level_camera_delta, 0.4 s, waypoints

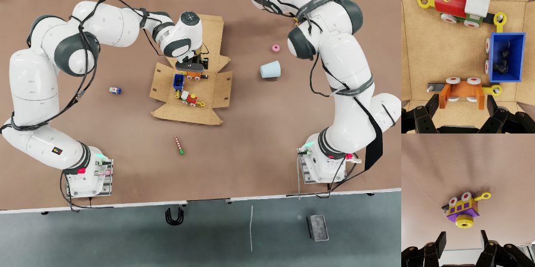R 483 1023 969, 70 71 -10, 13 1 99, 60. L -50 1088 676, -1 100 1, -99 -1 15, 81. Camera 1139, -1 95 31, 100 1 0

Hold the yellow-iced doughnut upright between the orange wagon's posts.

R500500500500500500501 L500444499500500500499
